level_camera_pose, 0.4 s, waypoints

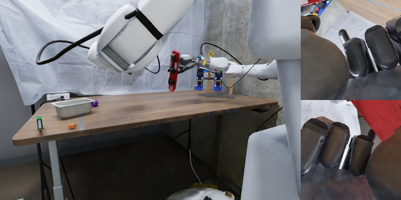R 146 15 960, -67 71 -22, 66 43 -61, 50, tips -75 -136 221, -74 -198 222, -31 -144 124, -10 -148 122, 4 -150 111. L -36 -12 868, 88 33 34, -42 25 87, 33, tips -52 140 226, -51 184 228, -23 143 133, -3 147 129, 11 154 117. Camera 228, 0 20 98, 100 0 0
R536504490433571478566543439050t500500500i500500500m500500500r500500500l500500500 L491497467588533534458525587033t500500500i500500500m500500500r500500500l500500500

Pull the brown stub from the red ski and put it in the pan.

R538501493427558463565539434004 L494487469588533534458525587033
